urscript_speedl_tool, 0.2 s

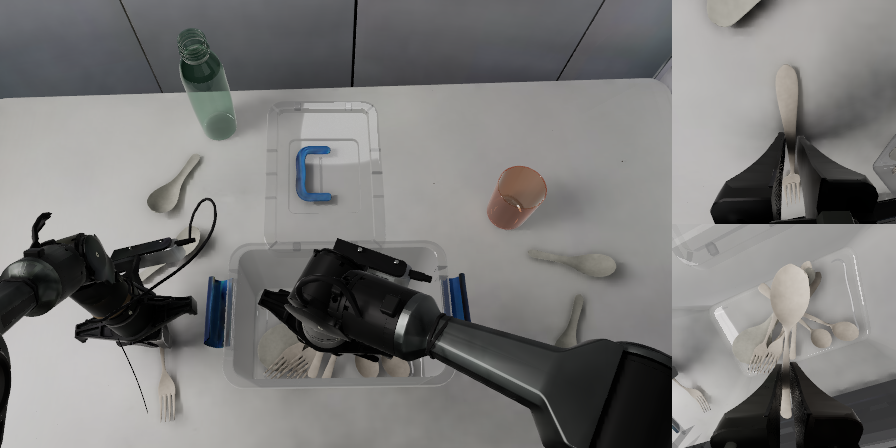R -11 714 162, -1 100 5, 93 3 -36, 7. L -254 814 177, 19 97 -16, 97 -16 21, 9. Camera 834, 0 92 40, 100 0 0

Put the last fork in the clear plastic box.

speedl(in_tool([-0.006, 0.002, 0.144, 0.02, 0.00, 0.01]), a=5) # right
rq_move(255) # right
speedl(in_tool([-0.029, 0.033, -0.141, 0.00, 0.00, 0.00]), a=5) # left
rq_move(255) # left
